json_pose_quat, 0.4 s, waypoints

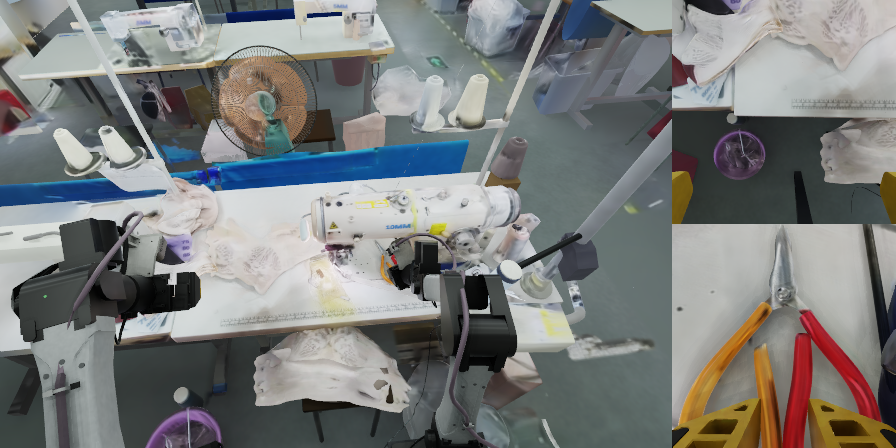R 466 -233 17, 67 20 -71, 37 -93 9, 22. L 271 282 324, 50 3 -87, 2 -100 -2, 94. Camera -52 -22 871, 64 -4 -77, -8 -100 -2
{"right": {"position": [0.466, -0.233, 0.017], "rotation": [0.032, -0.906, -0.191, -0.377], "gripper": 0.022}, "left": {"position": [0.271, 0.282, 0.324], "rotation": [0.012, -0.966, -0.010, -0.257], "gripper": 0.094}}

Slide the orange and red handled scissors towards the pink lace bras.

{"right": {"position": [0.445, -0.227, 0.030], "rotation": [0.034, -0.907, -0.191, -0.373], "gripper": 0.005}}
